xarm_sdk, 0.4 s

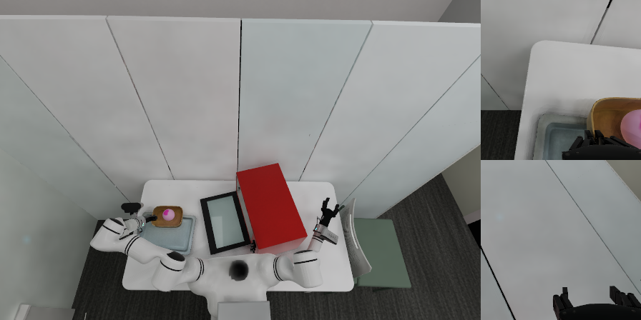R 372 -518 165, 85 -48 21, -32 -80 -51, 62. L 342 470 72, 49 -12 -86, -2 -99 13, 3. Camera -148 12 1445, 53 -2 -85, -2 -100 2
right.set_servo_cartesian([372.4, -517.9, 165.4, -67.8, -56.8, -138.0])
right.set_gripper_position(850)
left.set_servo_cartesian([342.0, 469.7, 72.0, 171.4, -29.3, 3.0])
left.set_gripper_position(39)

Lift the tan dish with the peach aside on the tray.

left.set_servo_cartesian([439.2, 428.7, 68.7, 171.4, -30.1, 6.4])
left.set_gripper_position(0)
